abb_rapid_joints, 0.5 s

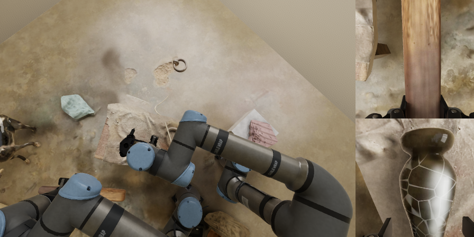R joints 115 -101 107 -100 -89 -2, 331 122 289, 5 4 -100, 43 -90 -1, 88. L joints 104 -95 87 -82 -90 152, 400 420 388, 0 0 -100, -68 74 0, 41. Camera 266 14 1059, 12 -11 -99, -68 -74 0
T_ROB_R: MoveAbsJ [114.5,-101.4,107.1,-99.7,-88.9,-1.5], vmax, fine, tool0;
T_ROB_R: g_MoveTo 87.6;
T_ROB_L: MoveAbsJ [104.4,-95.4,86.7,-81.5,-89.9,151.6], vmax, fine, tool0;
T_ROB_L: g_MoveTo 41.1;

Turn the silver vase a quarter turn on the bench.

T_ROB_R: MoveAbsJ [114.3,-101.0,107.6,-100.6,-88.9,-1.6], vmax, fine, tool0;
T_ROB_L: g_MoveTo 1.3;
